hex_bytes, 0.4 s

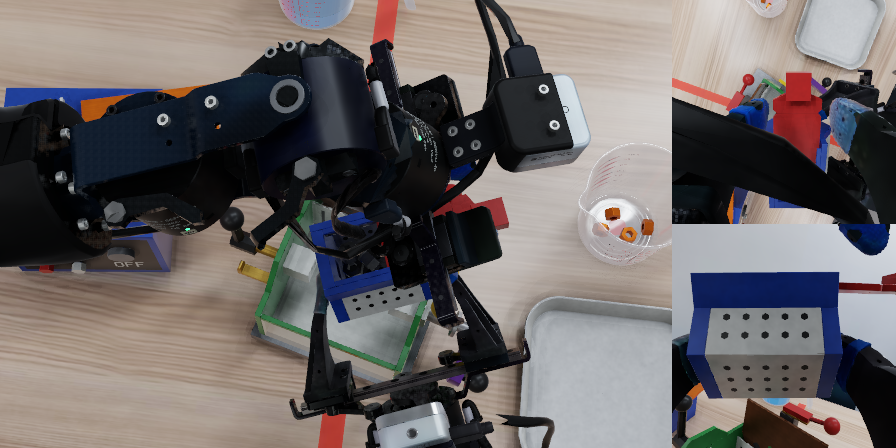R 28 692 210, -28 -45 85, 96 -19 21, 68. L 83 616 225, 48 87 11, 21 1 -98, 40. Camera 913, 0 94 33, 100 0 0

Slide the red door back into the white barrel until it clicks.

80080080080080080080485B7EA9538298037FC9C6
